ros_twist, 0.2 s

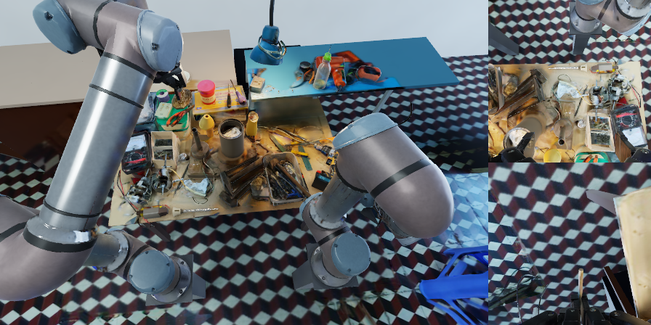R 331 -533 25, 43 -7 -90, 29 95 6, 4. L 393 216 507, -2 1 -100, 1 100 1, 88. Camera -118 30 1006, 50 -3 -86, -8 -100 -1

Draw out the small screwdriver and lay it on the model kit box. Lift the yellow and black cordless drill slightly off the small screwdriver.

right_twist: {linear: {x: 0.000, y: 0.000, z: 0.000}, angular: {x: 0.00, y: 0.00, z: 0.00}}
right_gripper: {position: 0.000}
left_twist: {linear: {x: 0.000, y: -0.003, z: -0.002}, angular: {x: -0.01, y: 0.00, z: 0.01}}
left_gripper: {position: 0.088}
